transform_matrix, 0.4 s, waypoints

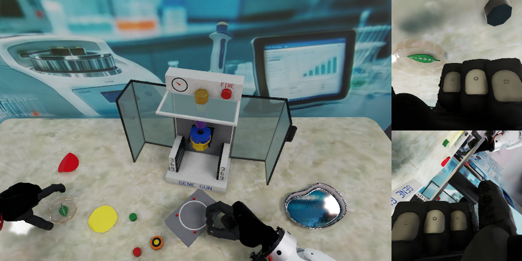R 336 -51 120, -12 99 -1, -99 -12 0, 16, tips -31 -112 210, -32 -150 208, -15 -109 143, -2 -110 132, 8 -111 124. L 420 429 22, 3 -42 -91, 100 7 0, 91, tips -63 73 207, -63 189 206, -10 112 139, 3 112 130, 13 114 120. Camera 74 -14 715, 70 0 -72, -1 -100 0
right matrix: 0.005 -0.993 -0.115 0.336 -0.006 -0.115 0.993 -0.051 -1.000 -0.005 -0.006 0.120; gripper: 0.016; thumb: -0.031 -0.112 0.210; index: -0.032 -0.150 0.208; middle: -0.015 -0.109 0.143; ring: -0.002 -0.110 0.132; little: 0.008 -0.111 0.124
left matrix: -0.062 0.998 0.029 0.420 0.904 0.069 -0.422 0.429 -0.423 0.000 -0.906 0.022; gripper: 0.091; thumb: -0.063 0.073 0.207; index: -0.063 0.189 0.206; middle: -0.010 0.112 0.139; ring: 0.003 0.112 0.130; little: 0.013 0.114 0.120

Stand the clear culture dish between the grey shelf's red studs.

right matrix: 0.006 -0.994 -0.113 0.336 -0.005 -0.113 0.994 -0.051 -1.000 -0.005 -0.006 0.120; gripper: 0.000
left matrix: -0.063 0.998 0.029 0.424 0.904 0.069 -0.421 0.421 -0.422 0.000 -0.907 0.011; gripper: 0.093; thumb: -0.062 0.073 0.207; index: -0.063 0.188 0.207
